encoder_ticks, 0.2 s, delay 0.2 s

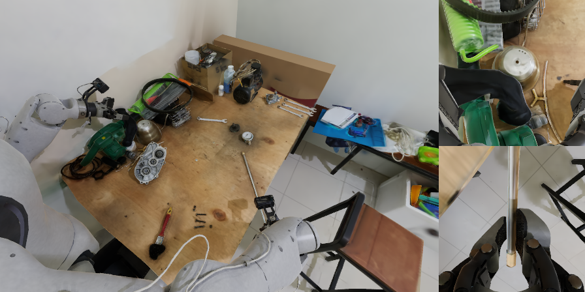R joints -26 -34 6 -34 -43 -54 14, 441 -541 5, 24 24 -94, 71 -71 0, 10. L joints 89 -85 -93 -126 77 -7 -63, 460 234 222, 81 -15 -56, -17 -99 1, 121. Camera 190 -482 770, 50 34 -79, 56 -83 0
1758,1664,2113,1659,1553,1428,2202,10,3059,1084,992,610,2929,1967,1333,121

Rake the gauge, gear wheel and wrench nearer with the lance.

1760,1662,2112,1664,1552,1424,2201,0,3059,1084,992,610,2929,1967,1333,121
